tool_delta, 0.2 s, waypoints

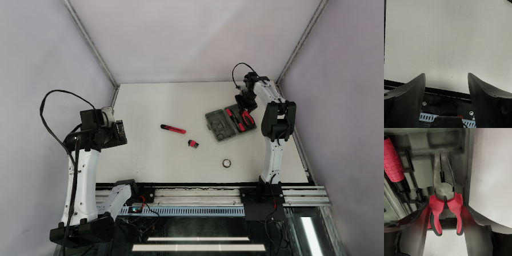R 287 797 570, -5 98 18, 96 0 28, 45. L -342 643 318, -11 82 56, 98 0 20, 60. Camera 851, -2 86 51, 100 3 0

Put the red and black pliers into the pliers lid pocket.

R481496538500497500455 L500499500500501500501
